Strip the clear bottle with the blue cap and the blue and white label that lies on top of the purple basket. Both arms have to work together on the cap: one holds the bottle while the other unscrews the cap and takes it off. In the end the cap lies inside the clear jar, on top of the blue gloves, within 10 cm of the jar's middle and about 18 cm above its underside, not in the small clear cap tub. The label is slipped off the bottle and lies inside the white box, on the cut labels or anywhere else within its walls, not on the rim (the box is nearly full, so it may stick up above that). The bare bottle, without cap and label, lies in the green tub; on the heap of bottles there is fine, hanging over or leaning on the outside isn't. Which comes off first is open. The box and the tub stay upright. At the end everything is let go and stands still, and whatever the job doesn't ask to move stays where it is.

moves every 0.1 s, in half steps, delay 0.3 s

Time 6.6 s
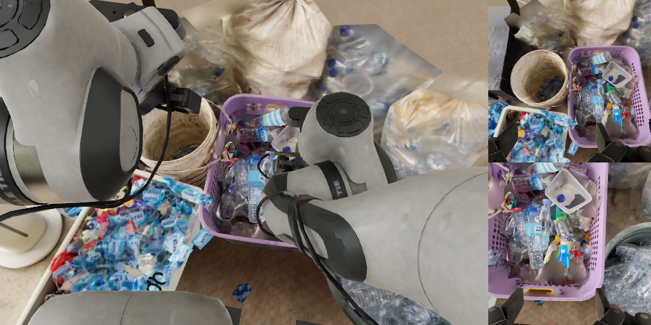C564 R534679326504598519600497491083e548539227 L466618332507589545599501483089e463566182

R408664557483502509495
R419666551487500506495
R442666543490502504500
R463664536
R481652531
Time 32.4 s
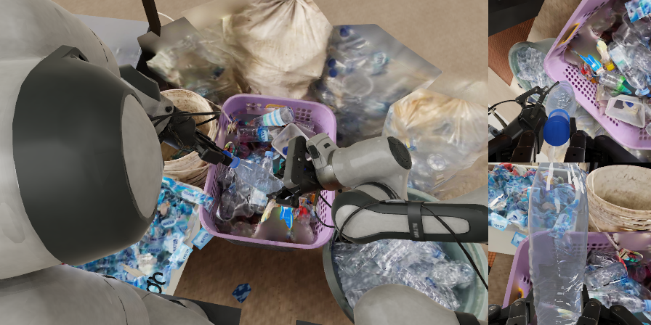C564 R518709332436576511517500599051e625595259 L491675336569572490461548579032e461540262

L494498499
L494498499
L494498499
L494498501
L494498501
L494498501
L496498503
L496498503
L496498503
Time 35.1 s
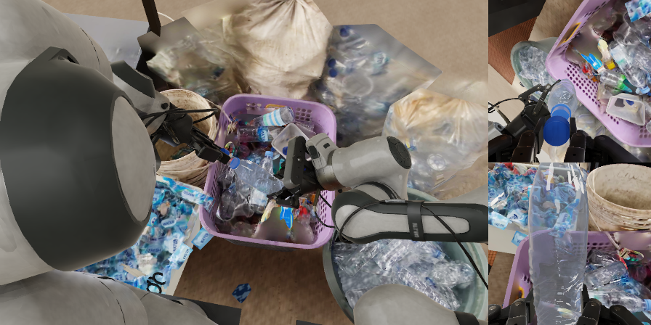C564 R518709332437577511516500599051e625594259 L490673336569571489462549578031e460540261

R600506476507480479490 L342508527501486522490
R635506469510474474490 L336530525500484524490
R658506461512472472490 L336550527498484529490
R665506452512468470490 L333568532497484533490
R662504449513466470490 L330576537497484535490
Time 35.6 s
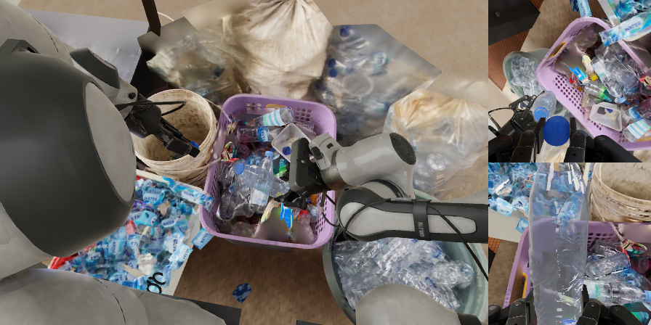C564 R525711330442581507510498599051e625591256 L469671339563577491455546577031e458540261

R658504449513466470490 L328580539497484535490
R654504452513464470490 L324580539497486535490
R656506451511464468490 L320580538498488537490
R659506453513462466490 L318580538500490536490
R659506455513462466490 L315580537500490536490
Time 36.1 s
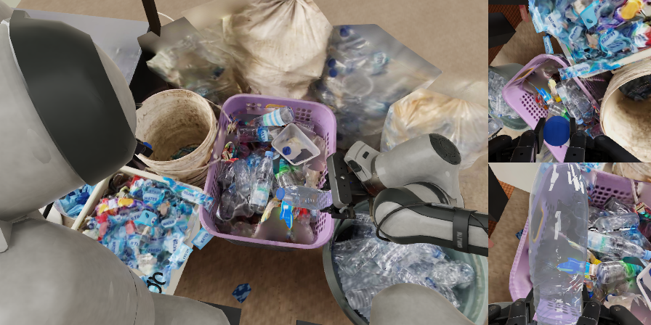C564 R555713323458590504492492599051e625581240 L439679344550587497438538569031e456543270

R659508455513462466490 L315578537500490536490
R661510453513462468490 L316578539500488536490
R663512452513462468490 L318580540502488536490
R663512456513464468490 L320582542502488536490
R662512465515464469490 L328592541501490534490
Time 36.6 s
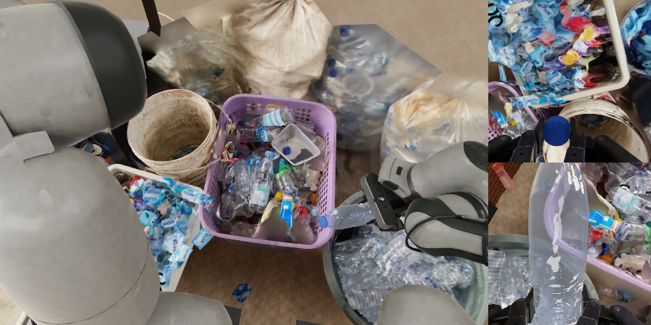C564 R584715315477597502470490595051e619571231 L407691348531595499425525561031e454551286

R661510469515464469490 L334602542501492532490
R659514471515464469490 L353620541500494528490
R656520472516464471490 L364634539502494526490
R644536474516466473490 L388650536501496522490
R630552476515468477490 L406658531503498518490
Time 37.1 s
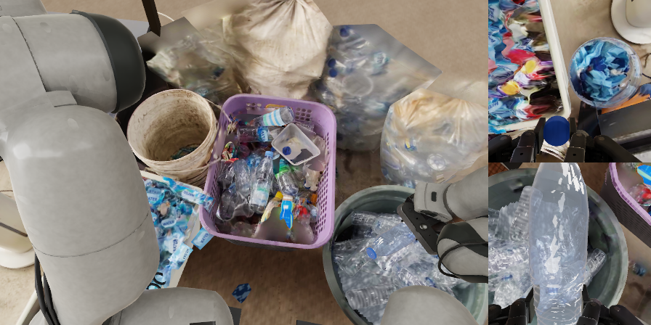C564 R614718305498600504449496586051e615566226 L378704353512599499416511553031e448565301

R599580487514472484490 L429664527504502514490
R570604497511478490490 L445664525504504512490
R534626511510488498490 L457664523505504509490
R507642521511494504490 L463662522505504509490
R493648523509498507490 L465660522505504507490
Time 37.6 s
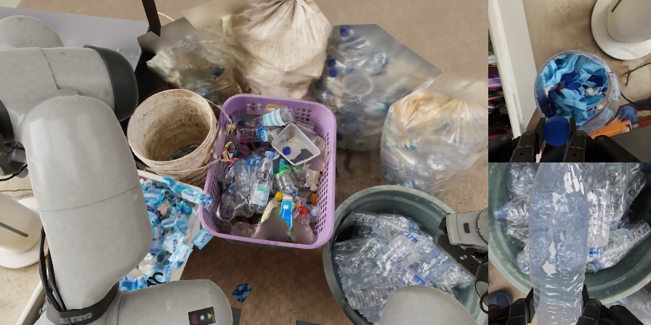C564 R641722297517598510434504575051e617568224 L362730355504600498413504548032e438587313

R491650520507500507490 L467660519505506507490
R490636516505500507490 L469640519505506507490
R490620512503500508490 L471620521507504507490
R491602509503500506490 L475594520507504507490
R491590507 L477574522507502507490
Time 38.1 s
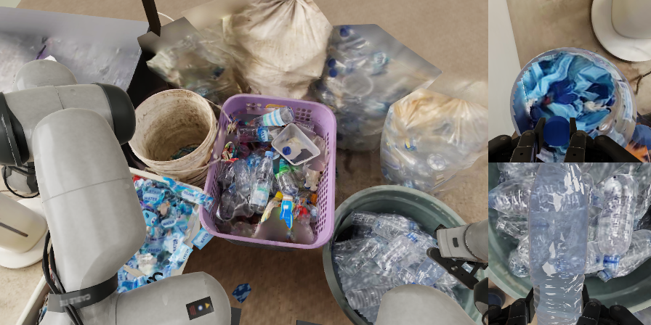C564 R645741298518597513430503572051e627585225 L360758356503600497413504548032e430609316

R490568504 L479546519507502507490
R488552502 L483528519505500507490
R488540500 L484514517505500507490
R488532498 L488508512505500507490
R487530496501500504517 L491508507503500508520
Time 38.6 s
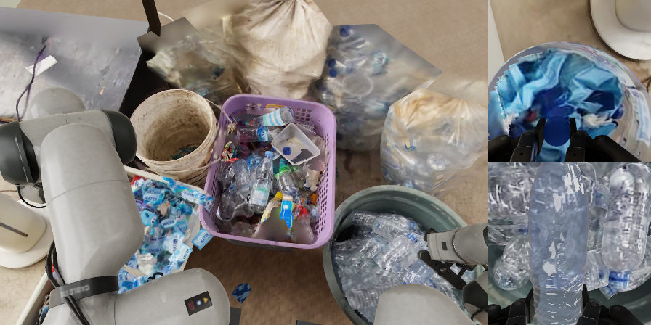C564 R645753299517597514430502572051e632597226 L358773356503600498413504550032e426624315

R485530496501500504517 L490508504503500506520
R483530497501500504517 L490508504503500506520
R483530497501500504512 L490508504503500506513
R483530497 L490506504503500506500
R483530497 L490506504503500506500
